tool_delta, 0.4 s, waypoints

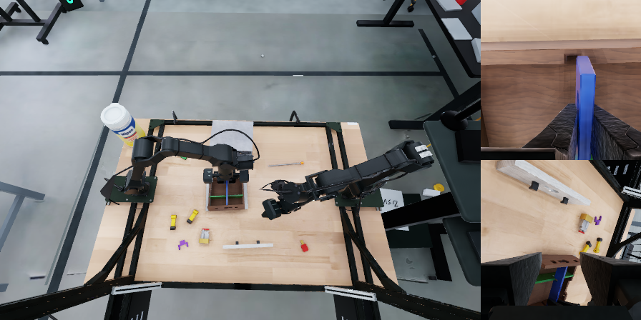R 99 751 117, -65 72 -26, -66 -70 -28, 42. L -61 871 275, -1 100 -8, 100 2 2, 6. Camera 920, 0 92 40, 100 0 0

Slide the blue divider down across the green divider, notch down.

R500500500500500500501 L499502502500503500494
